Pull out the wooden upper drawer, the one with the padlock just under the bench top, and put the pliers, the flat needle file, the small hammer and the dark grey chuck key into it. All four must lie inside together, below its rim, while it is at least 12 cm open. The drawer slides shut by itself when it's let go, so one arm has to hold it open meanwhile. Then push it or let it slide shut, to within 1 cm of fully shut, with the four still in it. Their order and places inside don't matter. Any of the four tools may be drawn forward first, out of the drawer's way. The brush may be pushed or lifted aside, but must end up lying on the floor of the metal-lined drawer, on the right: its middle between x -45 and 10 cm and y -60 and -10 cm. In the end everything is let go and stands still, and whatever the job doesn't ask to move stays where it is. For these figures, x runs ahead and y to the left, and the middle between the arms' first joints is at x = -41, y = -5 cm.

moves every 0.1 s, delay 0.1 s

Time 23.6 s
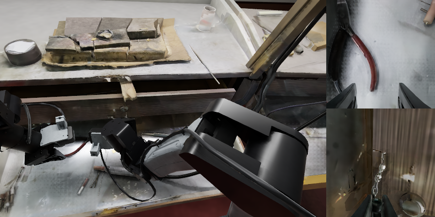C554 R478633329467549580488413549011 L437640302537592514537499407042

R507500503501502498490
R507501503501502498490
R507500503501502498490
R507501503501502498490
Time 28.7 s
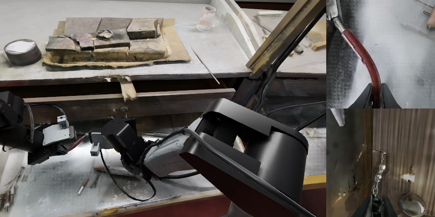C554 R478633329467549580488413549011 L438641303538591513538497408009

R507500502501502498490 L493472499505502501491
R507500501501502498490 L490471500506502501491
R507500500501502498490 L490469495504502500491
R507500499501502498490 L489462493505503500491
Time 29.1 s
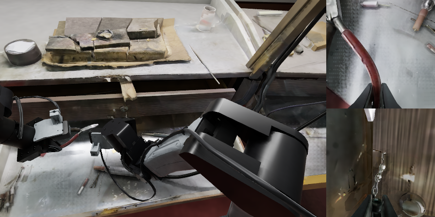C554 R478633329467549580488413549011 L437630301538591514537499407009

R507500499501502498490 L490470500506503501491
R508500495501502498490 L490470501506503501491
R509500489501502498490 L490469498504503500491
R510499485501502498490 L487462498505503500491
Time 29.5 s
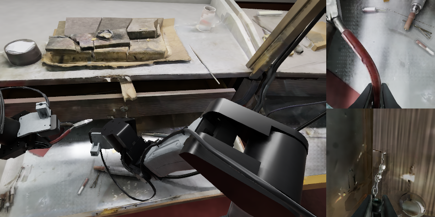C554 R478633329467549580488413549011 L435619299538591515535501406009

R510499485501503498490 L488470502506502501491
R513499474501503498490 L486471507506502501491
R516498465501503498490 L484471508504502500491
R515495462502503499490 L481471511504502501491
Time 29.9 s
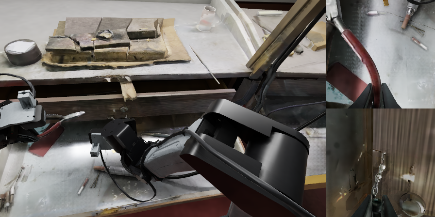C554 R478633327467549580488413548011 L432607299537591518534505406009

R516493455502503499490 L480483515503502501491
R518495451501503499490 L480495516
R517495456501504499490 L482503514
R518495455502504499490 L480508514498500500491
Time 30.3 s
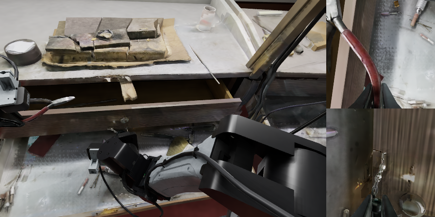C554 R480632315467550580488414549011 L427598304535591522532510406009

R518495454502504500490 L479512515
R517495459502503500490 L481514513497500501491
R517495458503503501490 L479524512497500501491
R518495457503503501490 L476531512497500502491
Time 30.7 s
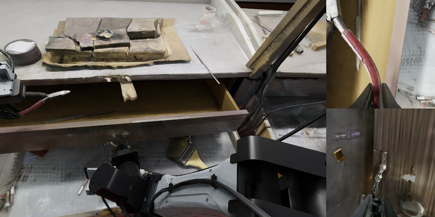C554 R482631303468551580487414549011 L423598309533592522532510406009

R517495461503503501490 L475541509497499502491
R516495466503503502490 L475548506496499502491
R514495476503502502490 L481547499495499501491
R513496483503502502490 L487552492493500499491
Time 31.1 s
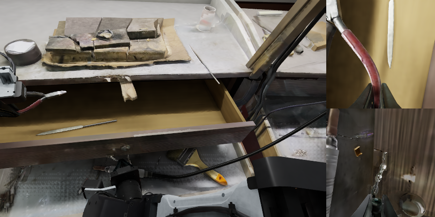C554 R484630292469551580486414549011 L416606314529593524533514407009

R512496487503502502490 L490551489493500499491
R512496489502502502490 L491546488494500499491
R512496491502502502490 L494542488494500498491
R511497493502502502490 L496539488494500498491
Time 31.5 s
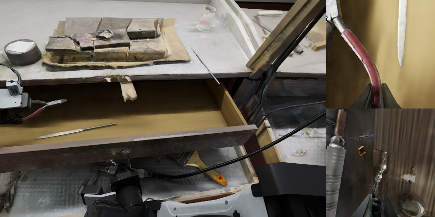C554 R485630289469551580486414549011 L413616314526594523532514406009

R511497494502502502490 L498537488494500497491
R511497494502502502490 L498534488494500497491
R511497494502502502490 L498529489494500497491
R511497494502502502490 L498528489494500497491
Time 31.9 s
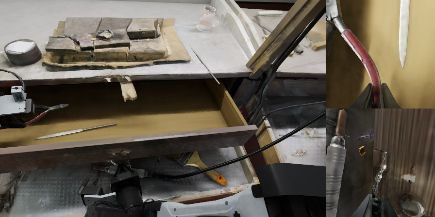C554 R485630289469551580486414549011 L413621314526594523532514406009

R511497494502502502490 L499528489495500497491
R511497494502502502490 L499530489495500497491
R511497494502502502490 L499529488494500497491
R511497494502502502490 L499527488494500497491
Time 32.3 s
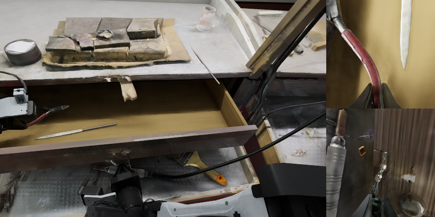C554 R485630289469551580486414549011 L412623314526594523532514406009

R511497494502502502490 L499526488495500497491
R511497494502502502490 L500524489495500497516
R511497494502502502490 L500523488495500497516
R511497494502502502490 L500522489495500497512
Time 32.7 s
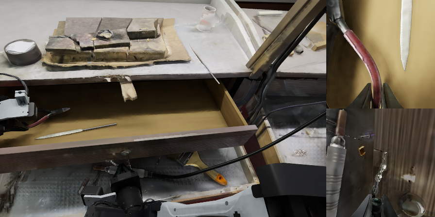C554 R485630289469551580486414549011 L412624314525594523532514406017

R511497494502502502490 L500522488495500497500
R511497494502502502490 L500522488494500497500
R511497494502502502490 L500521488494500496500
R511497494502502502490 L500518490495500497500
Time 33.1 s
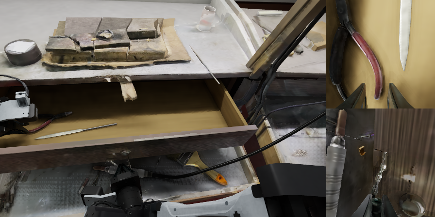C554 R485630289469551580486414549011 L412626313526594522532513406023

R511497494502502502490 L500511493497500498500
R511497494502502502490 L501504497
R511497494502502502490
R511497494502502502490
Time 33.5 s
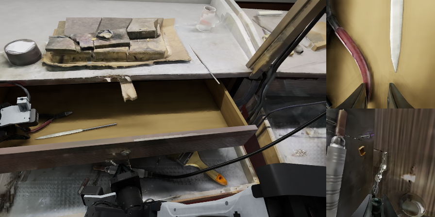C554 R485630289469551580486414549011 L412629311528594519532509406023

R511497494502502502490
R511497494502502501490
R511497494502502501490
R511497494503502502490
R511497494503502502490
R511497494503502501490
R511497494503502502490
R511497494503502502490
R512497494503502501490 L500495500
R511497494503502501490 L500490500
R511497494503502502490 L500477502
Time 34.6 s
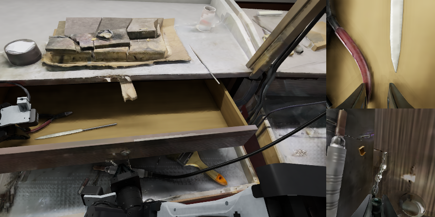C554 R485630289469551580486414549011 L412629311528594518532509406023

R511497494503502502490 L499464504503501501500
R511497497503502501490 L498455512510503502500
R510497501503502501490 L499450517515505503500
R509498508503502501490 L506442517520507502500
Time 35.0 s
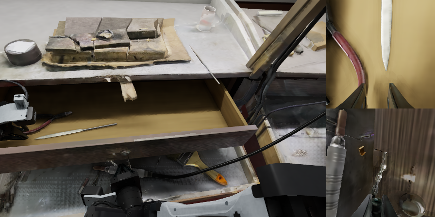C554 R485630289469551580486414549011 L413625310531594515532505405023

R508499514 L510435519523508502500
R507500517 L512437517522508502500
R505500527502502499490 L517439517524509502500
R504501535502502499490 L522441516526510502500
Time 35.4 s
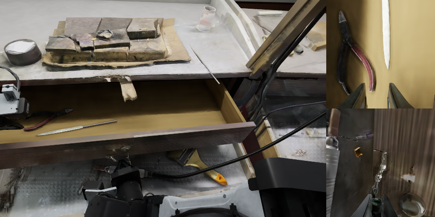C554 R484630293468550580487414549011 L415613312532591527526519405023

R505501530502502499490 L520450512522509501500
R504501532502502499490 L521465507518508501500
R503501534502503499490 L521479505516507500500
R503501533502503498490 L521485503513506500500
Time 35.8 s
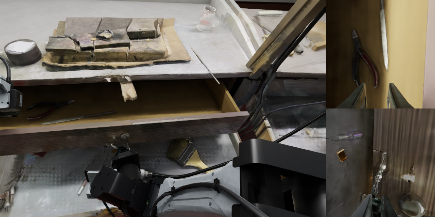C554 R482631304467550580487413548011 L418603315532585543520538410023

R502502538502503498490 L519485502512506500500
R502502540502503498490 L518485502512506501500
R502502535501503498490 L516486502510505501500
R502502537501503498490 L516487501510505500500
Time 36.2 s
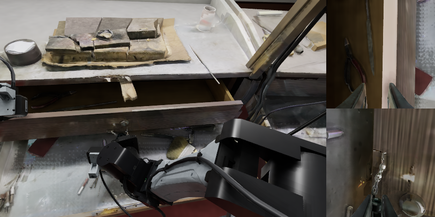C554 R480632316467550580487413548011 L421604316533581549517546413023

R501502539501503499490 L516489502511505501500
R502502532501503499490 L515488501510504501500
R501502533501503499490 L517490501510504501500
R502503533501503499490 L518491503511505501500
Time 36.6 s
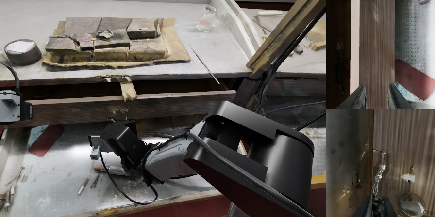C554 R479633328467550580487413548011 L422606316533578553515552416023

R502503531501503499490 L520494502511505501500
R501503530501503499490 L520495502511505500500
R503502522501503499490 L521496502511505500500
R504502516501503499490 L521497502511504500500
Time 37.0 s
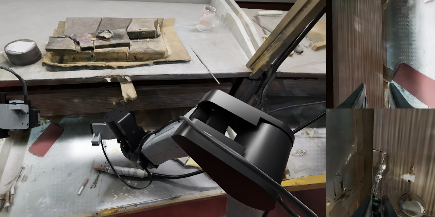C554 R477633337467550580487413548011 L425609316533573559512559420023

R505502509501503499490 L522498502511504500500
R505502506501503499490 L522498501510504500500
R505502504501503499518 L521499501510504500500
R506502503500503499518 L520499500510504500500
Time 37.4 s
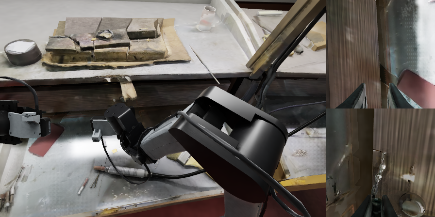C554 R477633340467549581487413548013 L429614317534568565507567426023

R505501502500503499514 L520499500509504500500
R491501494499497502500 L520498499509504500500
R485498486498494504500 L520496500509504501500
R488496483498494504500 L520495500508504501500
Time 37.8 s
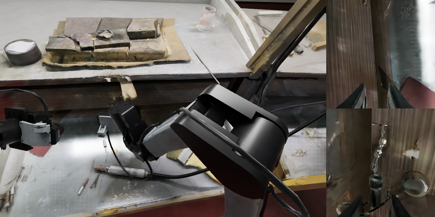C554 R483633344476549584487413547028 L433619317534563570504573432023

R497492473495495504500 L520494501508504501500
R504487465492496504500 L520494502508503501500
R510484467487498506500 L522493502507503501500
R512487473484499508500 L523493503507503501500
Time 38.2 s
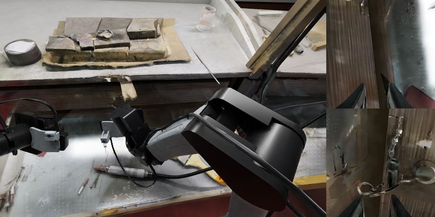C554 R487634337479555580483417553028 L437621317535559573499578437023

R514493481480501510505 L524493504507502501500
R516499485478502510505 L524494505506501502500
R517502490477503510506 L531494507506501502505
R511499492478503511500 L537494509507501503505
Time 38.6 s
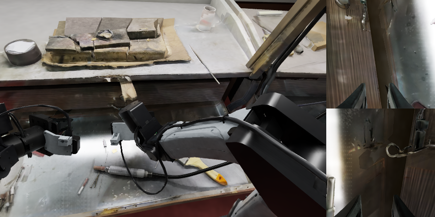C554 R498636331485573567484431571033 L445623318538555575495582443024

R497491497485501513500 L528494507505499502500
R494487500486501513500 L528497507503498502500
R499489499483502511500 L531497510504497502500
R496488500487502511500 L526497508503497502500
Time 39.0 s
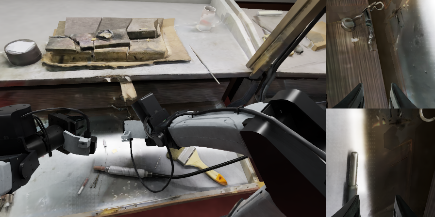C554 R507640328490586551488448585036 L456622320539550577489586450027

R496489501487503511505 L522502506500496501500
R500493498484503509505 L522500508502496501500
R499494500487503509500 L519499507502497501500
R497497500488503508500 L514499505501496501500
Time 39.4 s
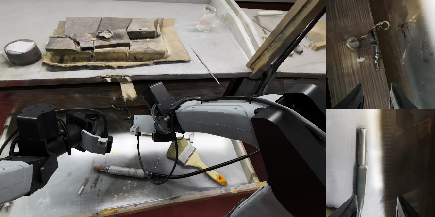C554 R513640327493593537494463593040 L465623322539549578487587452027

R498499497487502507500 L510498505501496501500
R499500498487503506500 L512496506502497500500
R494498500491502507500 L509496505
R492497501492501507505 L507495505
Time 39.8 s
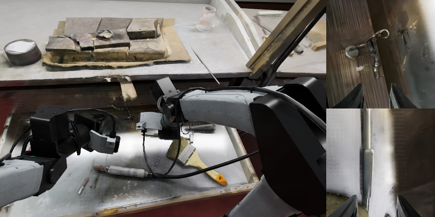C554 R518642326496597525499475597040 L469624323537549579486587452027

R492496500492501507505 L505493504
R493496501493501507500 L506493504
R493497500493501507500 L506492504
R492497500494500506500 L506492504
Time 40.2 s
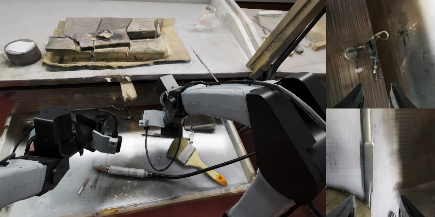C554 R521643326497598518502482598045 L470625323536550579486587452027

R491497501494500506500 L505492505
R491496501495500506500 L505492505
R489495501496500507500 L505491505
R487495501498499507500 L505490505503499499500
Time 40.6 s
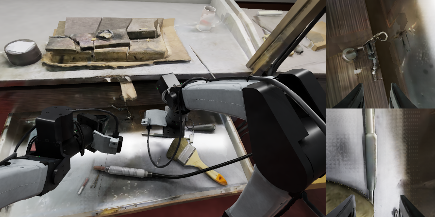C554 R523643326499599513504487599045 L470625323536550579486586451027

R486495501499499507500 L503490505503499500500
R486495501499499507500 L501491504
R487495500498499507500 L501492504
R487495500498499507500 L501492504
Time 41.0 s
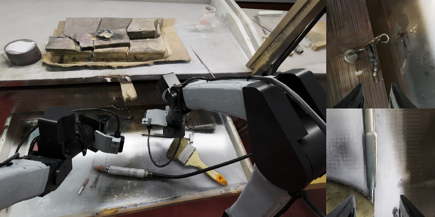C554 R523643326498599512504488599045 L471625323535550579487587452027

R488495501499499506500 L501492504
R492497500499499504500 L501493503
R495499499 L501494502
R497499499 L500496501
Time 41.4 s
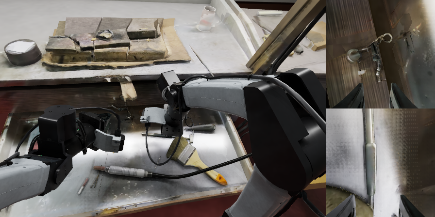C554 R520642326493599511504489599045 L471624324535549580487587453027

L500498501
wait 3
R502505499
R503510498
R505521494
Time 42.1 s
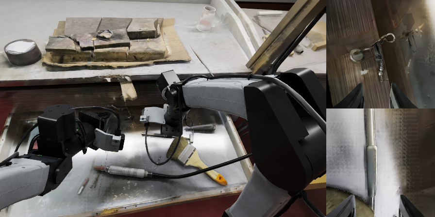C554 R519642326492599511504489599045 L471623324535548580487587453027

R506531491
R508535486497500498500
R508533486496500497500
R507525489497500498500
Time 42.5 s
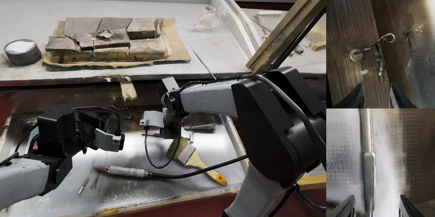C554 R519649327491599513504488599045 L471623324535548580487587453028

R506520490498500498500
R506514490
R506511490498500498500
R506509490498500498500
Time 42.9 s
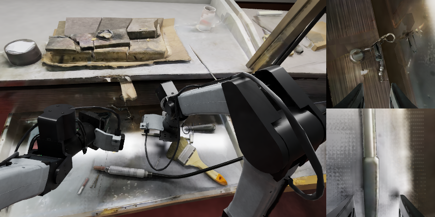C554 R519653327491599512504488599045 L471623324535548580487587453028

R507509490498500498500
R507509491498500498500
R506509490498500498500
R506509490498500498460
R506509490498500498460
R506508492498500498478
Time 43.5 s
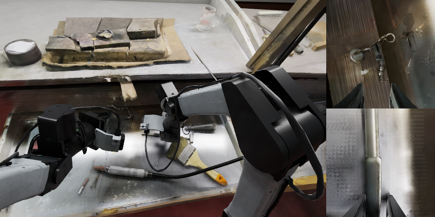C554 R519653326491599512504488599017 L471623324535548580487587453028

R506507493498500498487
R506507493498500498487
R506507492498500498487
R506507493
R506507492498500498490
R505502492498500498490
R506498492498500498490
R506486493498500498490
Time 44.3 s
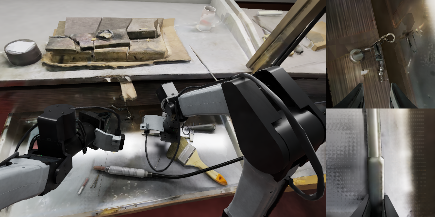C554 R519653326491599512504488599013 L471623324535548580487587453028

R505474494
R502470499
R497467510505500501490
R494471516507500502490
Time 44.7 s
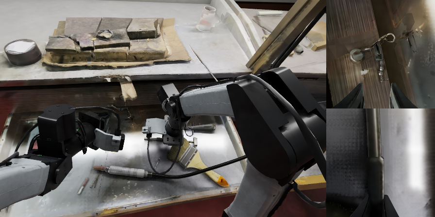C554 R522651320495600504503496600013 L471623324535548580487587453028

R493475518508500503490
R494478517508500503490
R494479516507500502490
R494479515507500502490
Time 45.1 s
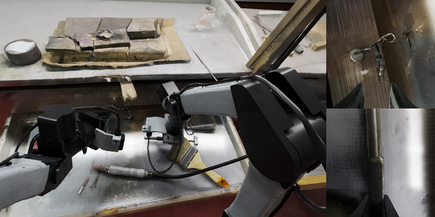C554 R522650321495600504503496600013 L471623324535548580487587453028

R494479516507500503490
R495482514507500502490
R497489508504500501490
R500497503
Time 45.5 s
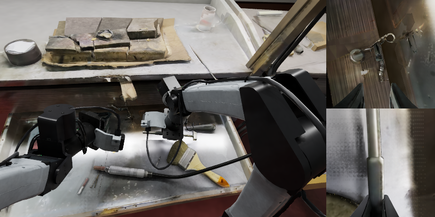C554 R520645324492599510503490599013 L471623324535548580487588453028

hold
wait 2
R508496499 L504503505499494500500
R516491498500500501490 L507506511497487500500
R525485499500500502490 L508510516496480500500
